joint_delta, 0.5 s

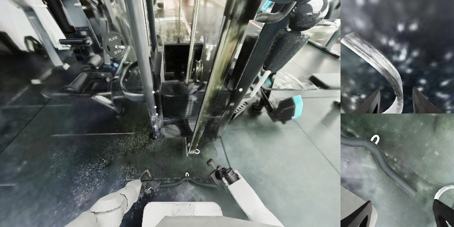R joints 21 -23 14 97 12 -50 27, 341 -222 304, 25 16 -95, 57 -82 1, 71. L joints 19 20 -88 -19 -14 -5 18, 272 319 20, 0 0 -100, -97 23 0, 37. Torso joints -564. Base. Camera 158 63 1213, 63 1 -78, 0 -100 -2

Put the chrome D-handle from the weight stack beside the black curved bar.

R500500500500500500500501 L500502500493500506500509 B500500500
